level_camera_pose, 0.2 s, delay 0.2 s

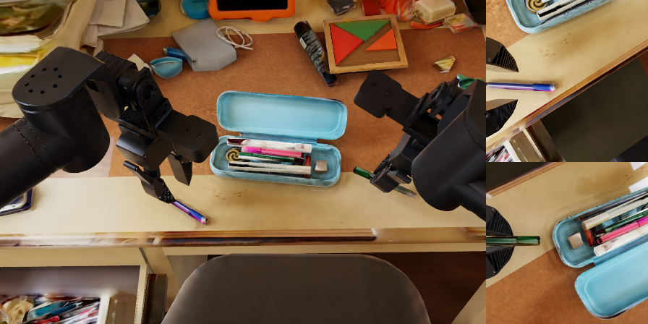R 178 807 485, -30 94 17, 50 0 87, 11. L -152 798 474, 14 99 -10, -56 0 -83, 32. Camera 860, -4 84 54, 100 5 0
R545702371470594517550500587011 L462700368514599490444500417032

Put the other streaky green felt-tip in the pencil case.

R517701380468594510529500596005 L461701368514598490443500418033
